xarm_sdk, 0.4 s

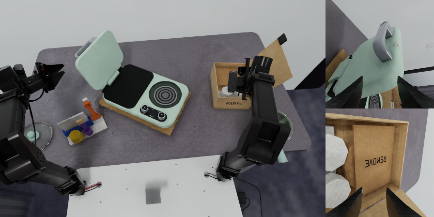R 375 -432 169, 67 -9 -74, 73 -9 67, 29. L 407 319 278, 72 -66 -22, -6 -37 93, 43. Camera -146 -44 865, 50 -3 -87, -9 -100 -1
right.set_servo_cartesian([375.4, -432.2, 169.2, 137.7, 0.1, 82.8])
right.set_gripper_position(281)
left.set_servo_cartesian([406.5, 319.5, 277.8, 103.2, -17.9, 43.5])
left.set_gripper_position(420)

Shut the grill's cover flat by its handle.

right.set_gripper_position(289)
left.set_servo_cartesian([443.3, 339.6, 278.1, 92.9, -2.9, 45.0])
left.set_gripper_position(429)
